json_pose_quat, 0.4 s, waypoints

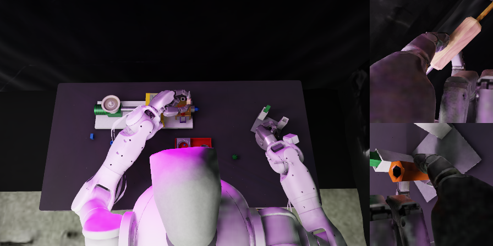R 430 -362 89, 74 -49 -46, -55 -84 0, 17, tips -46 -81 198, -45 -106 197, -28 -77 98, -6 -78 91, 12 -85 82. L 500 -17 200, 3 -88 -48, 100 3 1, 11, tips -42 87 192, -44 108 193, -26 79 99, -6 81 93, 13 87 83. Camera 22 17 1262, 35 -1 -94, -3 -100 0
{"right": {"position": [0.430, -0.362, 0.089], "rotation": [0.151, 0.818, -0.244, 0.499], "gripper": 0.017, "thumb": [-0.046, -0.081, 0.198], "index": [-0.045, -0.106, 0.197], "middle": [-0.028, -0.077, 0.098], "ring": [-0.006, -0.078, 0.091], "little": [0.012, -0.085, 0.082]}, "left": {"position": [0.500, -0.017, 0.200], "rotation": [0.369, 0.600, 0.617, -0.351], "gripper": 0.011, "thumb": [-0.042, 0.087, 0.192], "index": [-0.044, 0.108, 0.193], "middle": [-0.026, 0.079, 0.099], "ring": [-0.006, 0.081, 0.093], "little": [0.013, 0.087, 0.083]}}

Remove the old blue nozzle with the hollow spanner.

{"right": {"position": [0.430, -0.363, 0.103], "rotation": [0.151, 0.818, -0.244, 0.498], "gripper": 0.000}, "left": {"position": [0.500, -0.016, 0.200], "gripper": 0.000, "thumb": [-0.043, 0.086, 0.193], "index": [-0.044, 0.107, 0.193]}}
